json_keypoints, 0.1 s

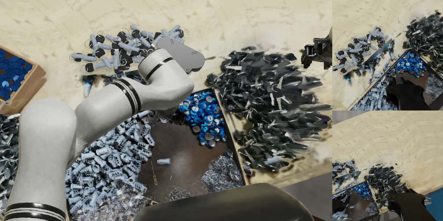R 336 -328 187, 0 0 -100, -28 -96 0, 35. L 323 -3 55, 1 -1 -100, -66 -75 0, 24. Camera 118 43 1016, 22 -5 -97, -22 -98 0
{"right": {"points": [335.7, -327.7, 306.7, 343.8, -301.2, 186.7, 328.4, -354.2, 186.6]}, "left": {"points": [321.8, -1.5, 175.5, 308.5, -19.5, 55.6, 337.4, 13.3, 55.4]}}

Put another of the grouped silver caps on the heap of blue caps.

{"right": {"points": [335.5, -327.9, 306.5, 343.8, -300.8, 186.6, 328.1, -354.8, 186.5]}, "left": {"points": [322.4, 5.3, 174.7, 308.9, -11.6, 54.7, 336.3, 21.2, 54.6]}}
